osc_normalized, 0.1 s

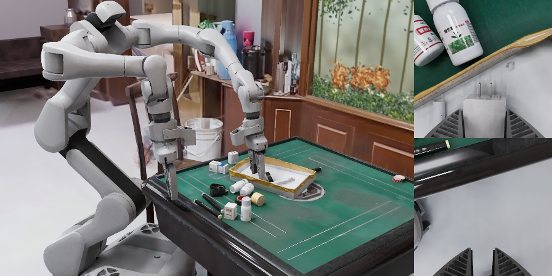R 446 -390 150, 14 -4 -99, 62 -78 11, 22. L 598 94 31, 14 -3 -99, -68 73 -12, 45. Camera 1032 -1661 847, -33 88 -34, 94 35 0

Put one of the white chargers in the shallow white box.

[0.000, 0.000, 0.000, 0.000, 0.000, 0.000, 0.61, 0.004, 0.004, 0.014, -0.001, -0.002, 0.005, 0.95]
